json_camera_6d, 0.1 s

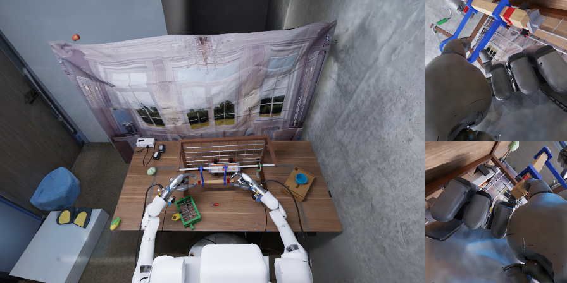R 117 253 1301, -95 22 22, 4 78 -63, 16, tips -47 -154 228, -46 -178 230, -17 -147 130, 6 -146 128, 25 -145 122. L -99 237 1219, 90 21 38, -9 -76 64, 21, tips -77 150 217, -77 179 218, -37 148 124, -17 150 124, 3 154 118. Camera 1346, -3 -63 -77
{"right": {"position": [0.117, 0.253, 1.301], "rotation": [0.304, 0.590, 0.748, 0.037, 0.778, -0.628], "gripper": 0.016, "thumb": [-0.047, -0.154, 0.228], "index": [-0.046, -0.178, 0.230], "middle": [-0.017, -0.147, 0.130], "ring": [0.006, -0.146, 0.128], "little": [0.025, -0.145, 0.122]}, "left": {"position": [-0.099, 0.237, 1.219], "rotation": [-0.430, 0.608, 0.667, -0.090, -0.764, 0.639], "gripper": 0.021, "thumb": [-0.077, 0.150, 0.217], "index": [-0.077, 0.179, 0.218], "middle": [-0.037, 0.148, 0.124], "ring": [-0.017, 0.150, 0.124], "little": [0.003, 0.154, 0.118]}}

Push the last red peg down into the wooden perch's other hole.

{"right": {"position": [0.117, 0.252, 1.301], "rotation": [0.304, 0.590, 0.748, 0.037, 0.778, -0.628], "gripper": 0.000, "thumb": [-0.047, -0.154, 0.229], "index": [-0.046, -0.178, 0.230], "middle": [-0.017, -0.147, 0.130], "ring": [0.006, -0.146, 0.128], "little": [0.025, -0.145, 0.122]}, "left": {"position": [-0.086, 0.264, 1.216], "rotation": [-0.568, 0.568, 0.595, -0.091, -0.762, 0.641], "gripper": 0.024, "thumb": [-0.076, 0.150, 0.217], "index": [-0.077, 0.178, 0.218], "middle": [-0.037, 0.148, 0.124], "ring": [-0.017, 0.150, 0.124], "little": [0.003, 0.154, 0.118]}}
